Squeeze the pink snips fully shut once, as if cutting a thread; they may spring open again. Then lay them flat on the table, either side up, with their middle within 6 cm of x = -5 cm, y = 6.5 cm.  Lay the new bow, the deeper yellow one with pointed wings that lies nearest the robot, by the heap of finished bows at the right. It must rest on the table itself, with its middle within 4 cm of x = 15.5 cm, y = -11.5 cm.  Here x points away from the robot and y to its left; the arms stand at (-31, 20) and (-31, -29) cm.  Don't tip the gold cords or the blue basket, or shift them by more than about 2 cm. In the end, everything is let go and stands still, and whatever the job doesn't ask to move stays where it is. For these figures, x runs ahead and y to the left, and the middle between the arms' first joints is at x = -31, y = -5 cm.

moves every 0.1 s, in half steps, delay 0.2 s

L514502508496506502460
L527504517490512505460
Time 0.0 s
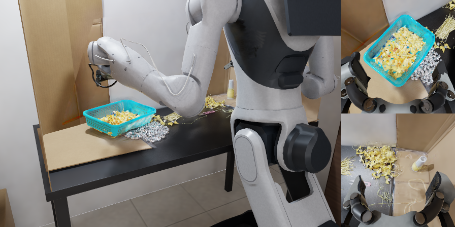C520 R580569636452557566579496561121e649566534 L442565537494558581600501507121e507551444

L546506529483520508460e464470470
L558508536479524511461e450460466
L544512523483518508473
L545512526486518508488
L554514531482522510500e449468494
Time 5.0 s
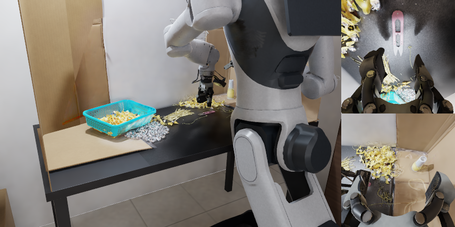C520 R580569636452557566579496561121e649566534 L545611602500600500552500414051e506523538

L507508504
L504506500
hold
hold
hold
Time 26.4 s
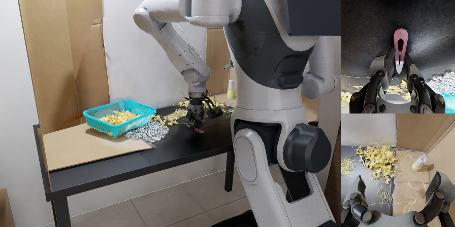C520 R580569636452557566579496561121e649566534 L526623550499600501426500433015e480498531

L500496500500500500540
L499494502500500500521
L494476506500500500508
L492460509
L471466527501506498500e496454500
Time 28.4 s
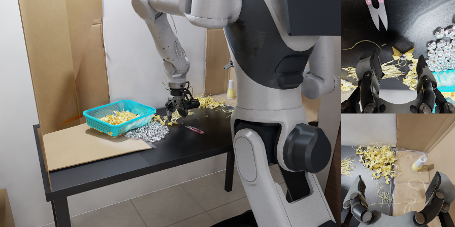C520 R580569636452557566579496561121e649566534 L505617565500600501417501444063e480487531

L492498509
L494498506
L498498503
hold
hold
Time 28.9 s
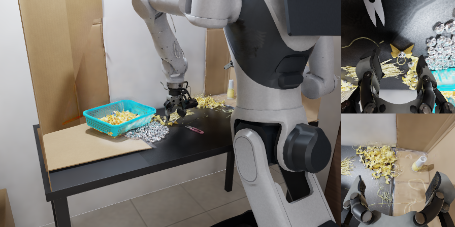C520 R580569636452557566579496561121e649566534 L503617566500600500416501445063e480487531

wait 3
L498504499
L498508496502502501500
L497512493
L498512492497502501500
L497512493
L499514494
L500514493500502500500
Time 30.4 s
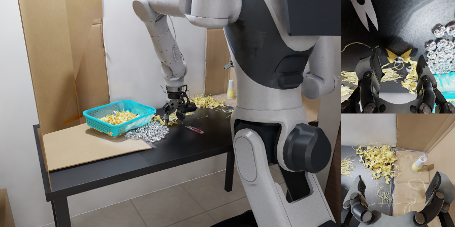C520 R580569636452557566579496561121e649566534 L502621565500600501415500447063e481490532

L501508498
L501508498
L499508497
L498508499
L499508497
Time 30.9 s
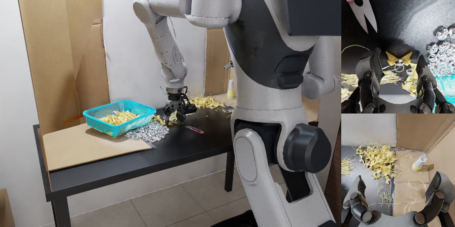C520 R580569636452557566579496561121e649566534 L502623565500600501415500447063e481491532

L501508498
L501508498
L501508498
L500500500
hold
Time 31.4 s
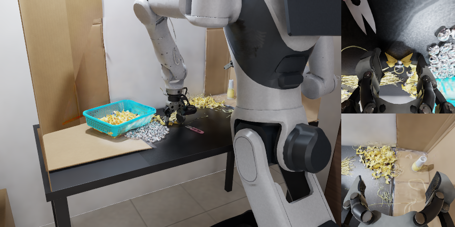C520 R580569636452557566579496561121e649566534 L502624566500600501415500447063e481492532

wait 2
L500500500500500500494
L500500500500500500494
L500500500500500500487
L498502499500500500487
L499502497500500500487
L498502496499500502487
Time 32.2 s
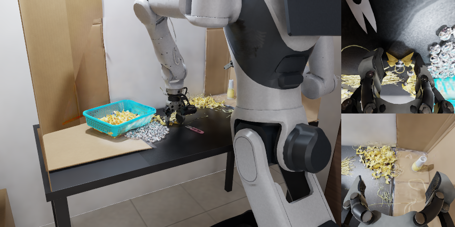C520 R580569636452557566579496561121e649566534 L502624566500600501415501447049e481492533

L498502496499500502487
L498502496500500500487
L498502496500500500494
L498502496500500500494
L498498496499500502494
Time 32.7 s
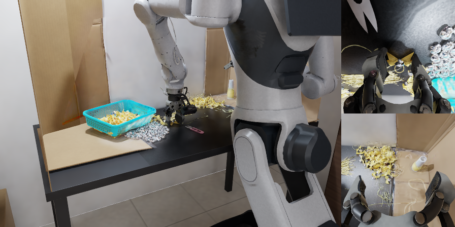C520 R580569636452557566579496561121e649566534 L503624566500600501415501447043e481491532

L498492496499500502504
L502476501
L505462508
L513456517501504498500
L523454524501506498500
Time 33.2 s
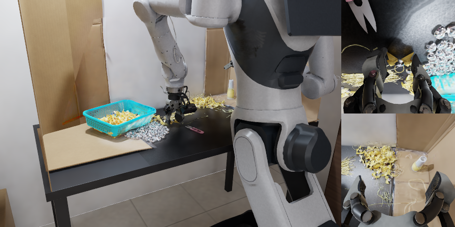C520 R580569636452557566579496561121e649566534 L502620565499600500415499448043e481489532

L516472520
L510490511
L503498502
L503498502
L503498502
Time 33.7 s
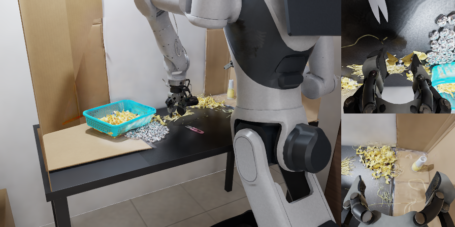C520 R580569636452557566579496561121e649566534 L505614568499600501414500450042e483485533

L503498502
L503498502
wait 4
L517500515500504500500
L530498531500508500500
L545498545500512500500
L547500549500514500500
L549500550500514500500
L548500551500512500500
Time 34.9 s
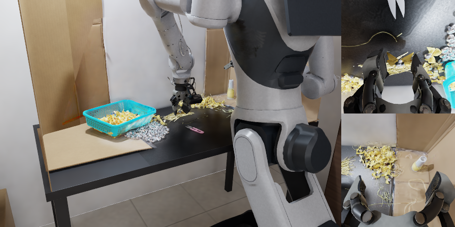C520 R580569636452557566579496561121e649566534 L513614576500600500410500457042e489486537

L551500553502512501500
L550500552503512499500e539524520
L549500550500512500500e540526518
L549500550500512500500
L551500551500512500500
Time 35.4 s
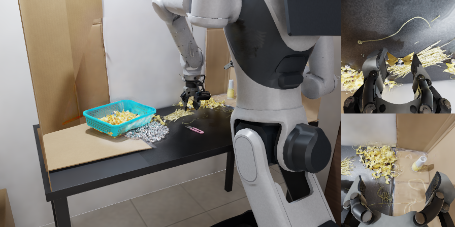C520 R580569636452557566579496561121e649566534 L526613589500600500406500467042e501490544

L549502550500512500500
L550502552502514501500
L546502550502512501500
L537516542502510501500e544552502
L528530531502510501500e537562497
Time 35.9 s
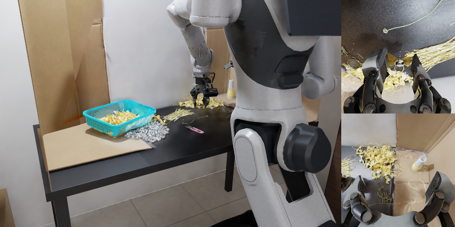C520 R580569636452557566579496561121e649566534 L539612602500600500402500478042e514497547

L528532520499506497500
L523526517498506499500
L510522514
L506516509502502501500
L502514504
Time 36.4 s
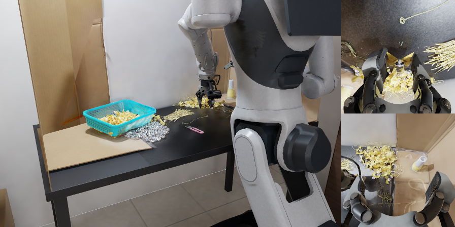C520 R580569636452557566579496561121e649566534 L545618608501600500401500485042e523508547

L498516503
L497516501499502502500e504528490
L498516499e501528491
L506516499
L501516498
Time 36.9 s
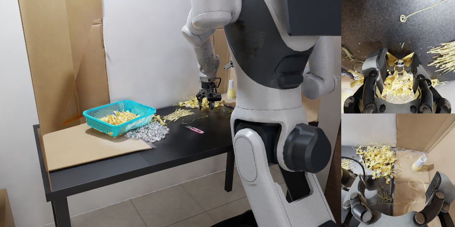C520 R580569636452557566579496561121e649566534 L545621609499600500401499487042e527514546

L501512498
L498506499
L498502499
L497502498
L496502500
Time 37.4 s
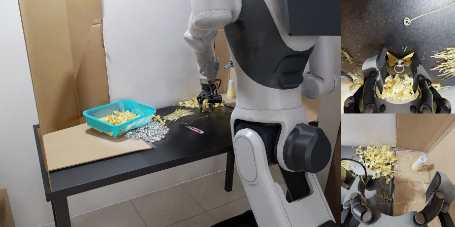C520 R580569636452557566579496561121e649566534 L546623608500600500401500486042e528517544

L494500501
L497502501
hold
hold
hold
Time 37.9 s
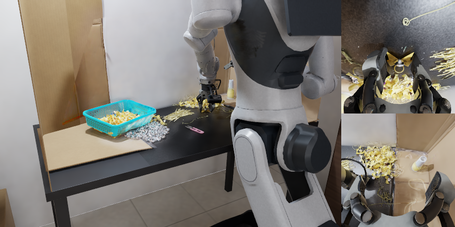C520 R580569636452557566579496561121e649566534 L545623609500600500401500486042e528517544

hold
L501500498500502500514
L501498498500502500514
L499496502500500500510
L498494503
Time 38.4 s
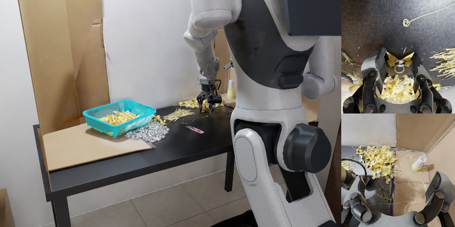C520 R580569636452557566579496561121e649566534 L546624608500600500401500487053e528517545

L499478502
L502462501
L497432498
L495410490e420418511
L489408469e404418499
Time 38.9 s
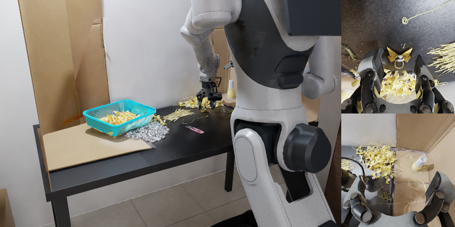C520 R580569636452557566579496561121e649566534 L546617607500600499401500486055e521509546

L493416451
L488428433
L481436429
L486452444
L492466464
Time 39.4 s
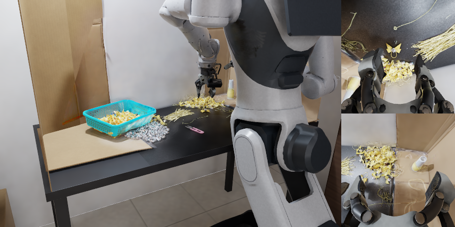C520 R580569636452557566579496561121e649566534 L541598594499600500401499486055e502492545

L498482485
L500492496e498484499
L502494501e504486500
hold
hold
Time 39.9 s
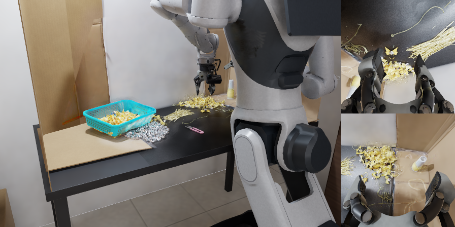C520 R580569636452557566579496561121e649566534 L540594589500600500401500486055e496486542

hold
hold
hold
hold
hold
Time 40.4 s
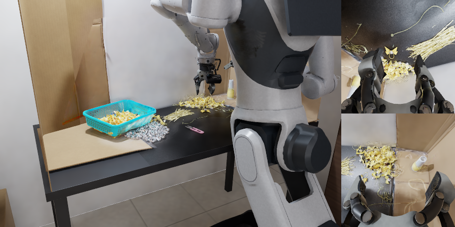C520 R580569636452557566579496561121e649566534 L540593589500600500401500487055e496486542

hold
hold
hold
hold
hold
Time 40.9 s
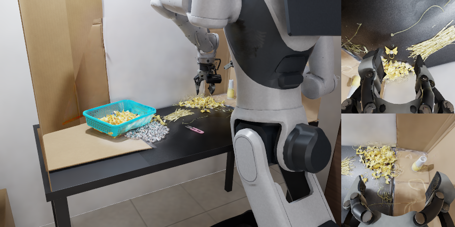C520 R580569636452557566579496561121e649566534 L540593589500600500401500487055e496486542

hold
hold
hold
hold
hold
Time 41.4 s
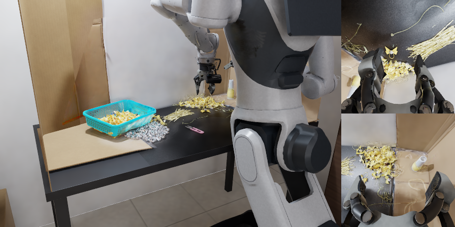C520 R580569636452557566579496561121e649566534 L540593589500600500401500487055e496486542

done
